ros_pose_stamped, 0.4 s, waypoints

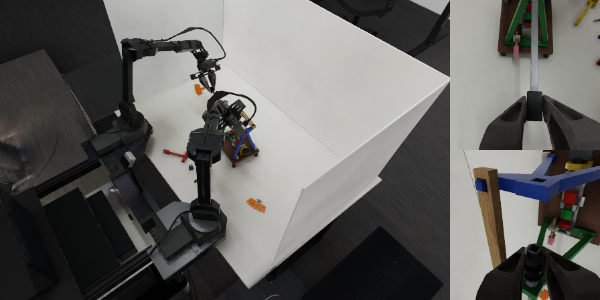R 362 -21 217, 55 10 -83, -84 10 -54, 14. L 392 207 214, -8 -65 -76, -99 12 1, 15. Camera -222 -696 1231, 36 46 -81, 79 -61 0
right_pose: {position: {x: 0.3615, y: -0.0209, z: 0.2167}, orientation: {x: -0.653, y: 0.699, z: -0.157, w: 0.244}}
right_gripper: {position: 0.0140}
left_pose: {position: {x: 0.3924, y: 0.2068, z: 0.2136}, orientation: {x: 0.623, y: -0.700, z: 0.230, w: 0.263}}
left_gripper: {position: 0.0152}

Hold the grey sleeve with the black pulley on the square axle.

right_pose: {position: {x: 0.3614, y: -0.0212, z: 0.2169}, orientation: {x: -0.653, y: 0.699, z: -0.157, w: 0.244}}
right_gripper: {position: 0.0000}
left_pose: {position: {x: 0.3920, y: 0.1983, z: 0.2174}, orientation: {x: 0.626, y: -0.698, z: 0.233, w: 0.260}}
left_gripper: {position: 0.0000}
